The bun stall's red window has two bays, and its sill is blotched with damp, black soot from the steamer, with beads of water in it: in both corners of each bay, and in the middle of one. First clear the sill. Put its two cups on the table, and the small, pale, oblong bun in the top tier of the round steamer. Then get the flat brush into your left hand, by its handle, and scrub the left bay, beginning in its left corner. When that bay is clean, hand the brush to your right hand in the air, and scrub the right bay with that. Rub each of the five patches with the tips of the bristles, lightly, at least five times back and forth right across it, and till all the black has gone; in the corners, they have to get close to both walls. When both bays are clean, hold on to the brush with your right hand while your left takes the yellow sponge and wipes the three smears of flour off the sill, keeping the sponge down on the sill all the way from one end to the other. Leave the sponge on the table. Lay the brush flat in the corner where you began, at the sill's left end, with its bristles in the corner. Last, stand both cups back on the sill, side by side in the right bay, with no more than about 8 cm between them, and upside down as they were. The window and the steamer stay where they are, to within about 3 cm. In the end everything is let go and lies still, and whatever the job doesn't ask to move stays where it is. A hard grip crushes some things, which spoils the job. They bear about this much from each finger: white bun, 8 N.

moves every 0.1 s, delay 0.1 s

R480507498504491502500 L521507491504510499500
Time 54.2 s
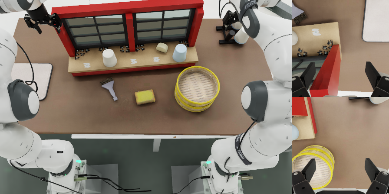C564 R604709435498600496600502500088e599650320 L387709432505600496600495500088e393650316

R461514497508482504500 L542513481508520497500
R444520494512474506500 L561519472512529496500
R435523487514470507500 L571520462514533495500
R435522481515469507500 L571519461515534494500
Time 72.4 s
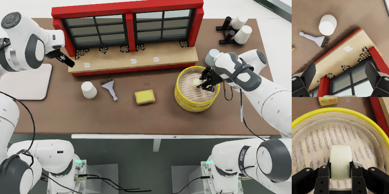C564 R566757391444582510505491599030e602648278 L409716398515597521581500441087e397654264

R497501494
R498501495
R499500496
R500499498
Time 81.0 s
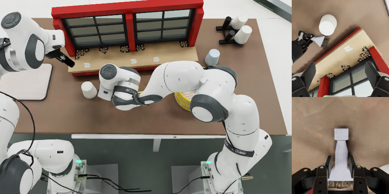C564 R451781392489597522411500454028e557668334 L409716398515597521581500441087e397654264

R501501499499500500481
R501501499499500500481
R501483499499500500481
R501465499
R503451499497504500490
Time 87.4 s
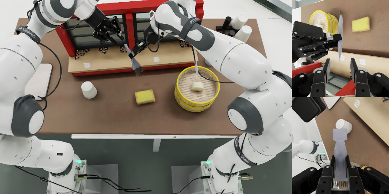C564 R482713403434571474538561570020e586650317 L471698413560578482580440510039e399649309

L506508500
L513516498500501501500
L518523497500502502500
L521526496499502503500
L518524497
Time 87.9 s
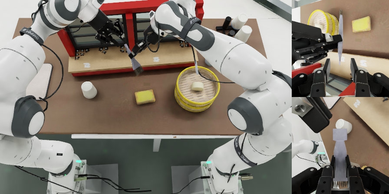C564 R482713403434571474538561570020e586650317 L474701412560578482580441509039e400649309

L514522499
L507515502
L503510503
L500505504
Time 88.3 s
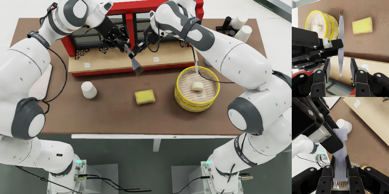C564 R482713403434571474538561570020e586650317 L478706410559579481581442509039e400649308

L500503505
L500503505
L500503505
L500503505500501501460
L500503505500501501460
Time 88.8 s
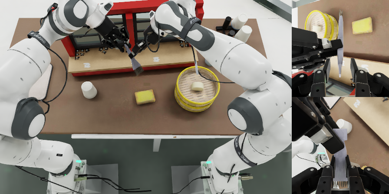C564 R482713403434571474538561570020e586650317 L478707410559579481581442509039e400649309

L500502505500501501461
L501501504500501501478
L501500503500500500490
L500500502500500500490
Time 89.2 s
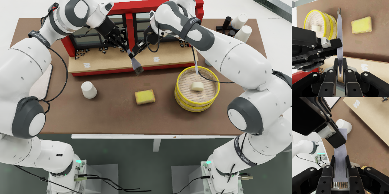C564 R482713403434571475539561569020e586650318 L478708410558579481581442509010e401649309

R499500499500499500525 L500500502500500500490
R499499499500499500525
R499499498500499500525
R499499499500499500515
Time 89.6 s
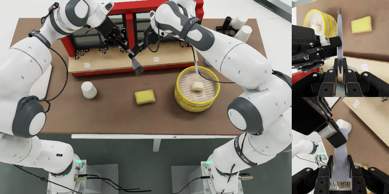C564 R482713403434571475539561569036e586650318 L478708411558579481581442508010e401649310

R509490504
R518480508 L500498499
R527471512 L500498498
R534467514 L500498498
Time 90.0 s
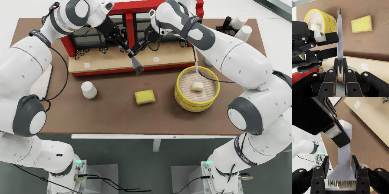C564 R483711404434570474538561570044e586650317 L479708411558579481581442508010e401649311

R553482512501506495505 L480501502506499509490
R570500509503511490505 L461505506512499519490
R583515505504516486510 L446505508516498525490
R590522499504519484505 L440502506518498528490
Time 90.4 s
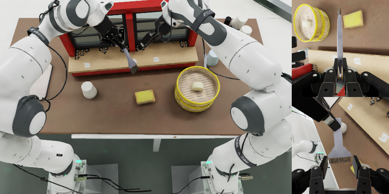C564 R497705409435573479543559568049e589649315 L472710415548586486587452505010e401649310

R592525496505521484510 L437502504519498529490
R592526496505521484505 L436505502520498529490
R591527496506521484510 L434509500520498529490
R591527497506522484505 L432512499520498529490
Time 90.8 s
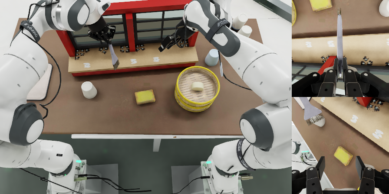C564 R522711411444582493563549560059e593647302 L454710421520598506598480499010e400648304

R590527498506522484510 L431513498519497530490
R590526498506522484505 L430513497519497530490
R590525498506521485509 L436516501519498527490
R590525498506521485505 L441518504518498525490
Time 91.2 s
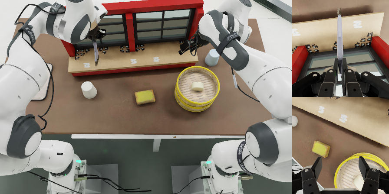C564 R548718412457590507581535548069e595646291 L436713427490596528599510500010e401648296

R590525498506521485509 L452525512517498519490
R589524498506521484505 L461530519516498514490
R589523498506521484510 L472535527515499509490
R588523498506521484505 L479538533514499506490
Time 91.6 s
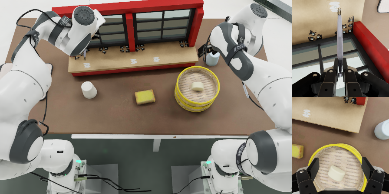C564 R574726413473595518593520531078e595647283 L424718434473585546596528506010e402648293

R588522498506521484510 L486537526509500504490
R588522498506521484505 L492536518504500502490
R562515496504515489505 L494525508
R536508494503509493500 L494514502
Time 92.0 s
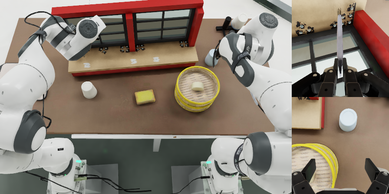C564 R599732414492596526599505512088e593648281 L421727443470579554595530509010e403648299

R516502494502504496500 L494506498
R508498494502503496500 L493502497
R507498494502502496500 L493502497
R507498494502502496500 L493502497
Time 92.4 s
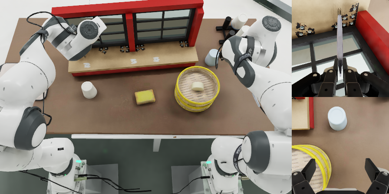C564 R604734414495596526600503508088e592648281 L421730444470579554595530509010e403648301

R505499494501501497500 L495502496
R504500495 L497502496
R503500497 L498501496
R502500499 L499500497
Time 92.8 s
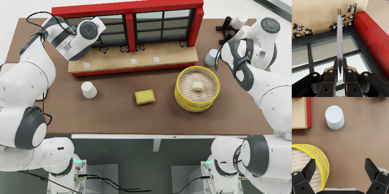C564 R605734412498596528600500507088e591648279 L420730444469579554595531509010e403648301

L499498497
R500501502 L499498497
R500501502 L499497498
R500501502 L499497498
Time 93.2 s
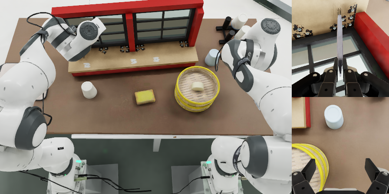C564 R605733412498596528600500507088e591648278 L420731443469579554595531509010e403648301

R500501502 L499498498
R500501502
R500501502
R500501502
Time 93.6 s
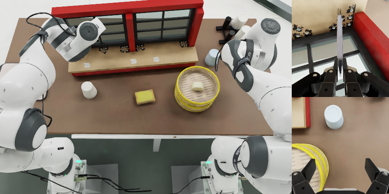C564 R605733412498596528600500507088e591648278 L420730443469578554595531509010e403648300

R500501502
R500501502
R500501502
R500500502
R500500502
hold
hold
R500499502
R500498501
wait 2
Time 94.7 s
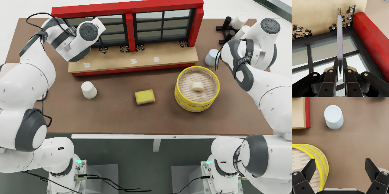C564 R605734412498596528600500507088e591648279 L420730443469578554595531509010e403648299

hold
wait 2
L490504502498499499490
L480510502497499499490
L472515496497499499490
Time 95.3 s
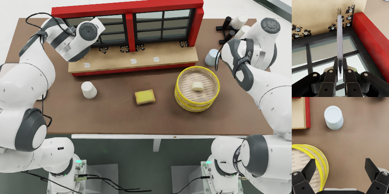C564 R605734413498596528600500507088e591648279 L418730443468578554595531510010e403648299

L470520490497501499490
L470521486497502499490
L469520483498502500490
L489516491498502501490
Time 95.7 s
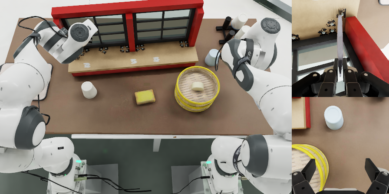C564 R605734413498596528600500507088e591648279 L410734443469579553595529511010e402648299

L509515499497501501490
L526515508496501502490
L525514509496501502490
L534514513496500501490
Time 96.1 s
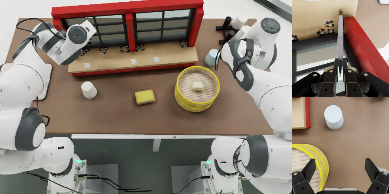C564 R605734412498596527600500507088e591648279 L410734442470578554595530510010e402648299

L540514517496500500490
L545513518497500500490
L551513518
L555513517
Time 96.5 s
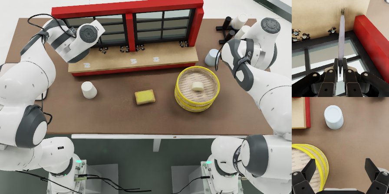C564 R605734412498596527600500507088e591648279 L420734444469578554595531510011e403648302

L554513516497500499490
L526514509497500499490
L497514502497500499490
L476514497497500499490
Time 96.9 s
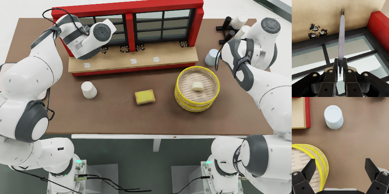C564 R605734412498596527600500507088e591648279 L431734445469578554595531510011e403649307

L463514492
L452515485496500500490
L447515481496500500490
L444518478495500501490
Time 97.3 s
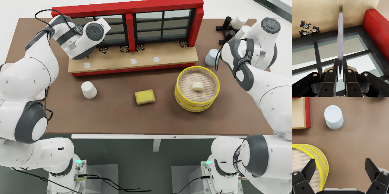C564 R605734412498596527600500507088e591648279 L423733446470578555595529511010e402648305

L446518476495500501490
L451518476495500501490
L480519487495500500490
L508516498495501500490
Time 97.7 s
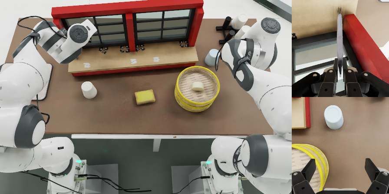C564 R605734412498596527600500507088e591648279 L409733444469578555595529511010e402648300

L524516506494500501490
L537516509495500501490
L548515513495500500490
L550514516496500499490
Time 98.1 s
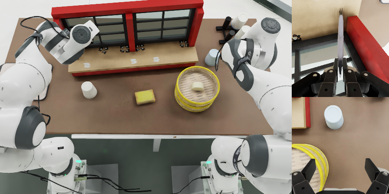C564 R605734412498596527600500507088e591648279 L413734443469578554595531510010e402648300

L552513517497500499490
L554514517
L552514515
L525514508497500499490
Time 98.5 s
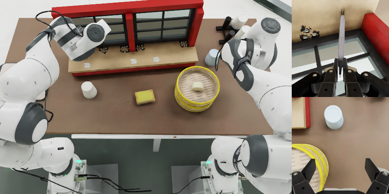C564 R605734412498596527600500507088e591648279 L427734445469578554595531510011e403648305

L497514502497500499490
L477514497
L465514489
L455514480496500500490
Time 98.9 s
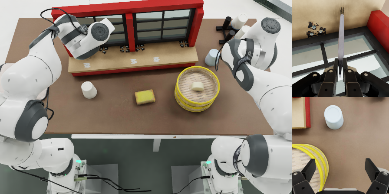C564 R605734412498596527600500507088e591648279 L429734446470578555595529511010e403649307

L447514473495500501490
L445516469495500501490
L448516468496501501490
L453514469496501501490
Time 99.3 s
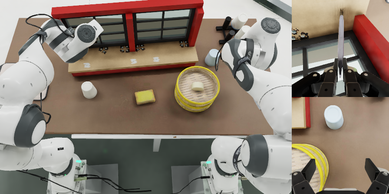C564 R605734412498596527600500507088e591648279 L415734443470578554595529511010e402648301

L479513484496501501490
L504512499496500501490
L524514512495501501490
L527514515495500501490
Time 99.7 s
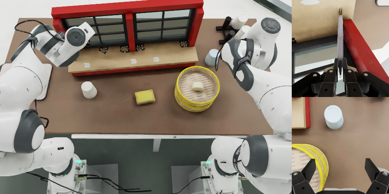C564 R605734412498596527600500507088e591648279 L408734440469578555595530511010e402648297

L536513520496500500490
L543513522497500499490
L545513522
L550513520
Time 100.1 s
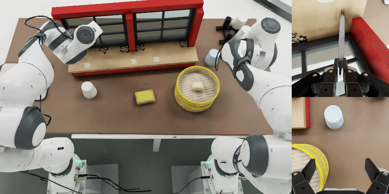C564 R605734412498596527600500507088e591648279 L417735443469578554595531510011e403648301

L553513518
L553512516497500499490
L526514508497500499490
L497514502
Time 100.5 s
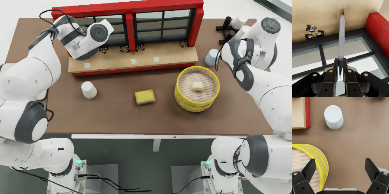C564 R605734412498596527600500507088e591648279 L429735445469578554595531510011e403649306

L476514497
L464515490
L455515483497500501490
L450515478496500501490
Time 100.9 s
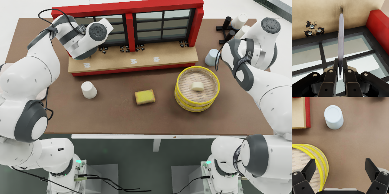C564 R605734412498596527600500507088e591648279 L427734446470578555595529511010e402649306

L459512478495500501490
L466514478495500501490
L473515481495501501490
L478514483496501501490
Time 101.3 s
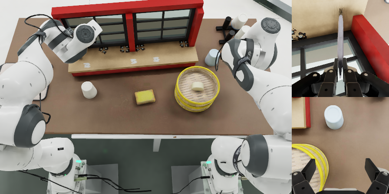C564 R605734412498596527600500507088e591648279 L415734443469578554595530511010e402648301

L479514484496501500490
L481514484496501500490
L483513485495501501490
L484513485495501501490
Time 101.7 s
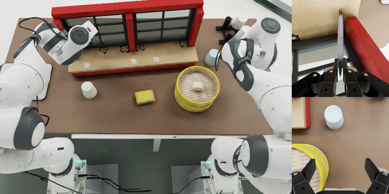C564 R605734412498596527600500507088e591648279 L410734442469578555595529511010e402648299

L485512485495501501490
L486511486495501501490
L487511486496501501490
L489511487496501501490
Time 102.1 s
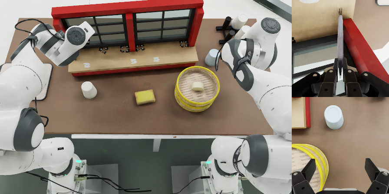C564 R605734412498596527600500507088e591648279 L407734441470578555595529511010e401648298

L490511487496501501490
L490511488495501501490
L490511488495500501490
L500500500500500500490
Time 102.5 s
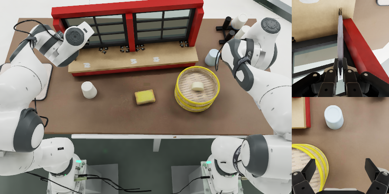C564 R605734412498596527600500507088e591648279 L407734441470578555595529511010e401648297

hold
hold
hold
hold
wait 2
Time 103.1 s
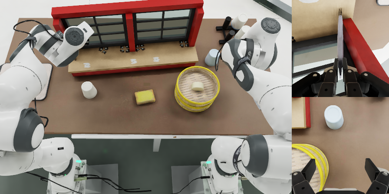C564 R605734412498596527600500507088e591648279 L407734441470578555595528511010e401648297

hold
hold
L514501505498500500490
L527503511496500500490
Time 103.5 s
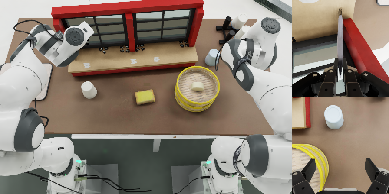C564 R605734412498596527600500507088e591648279 L407734441470578555595529511010e402648297

L534505515495500500490
L543507518495500500490
L548511521496500499490
L544513520497500499490
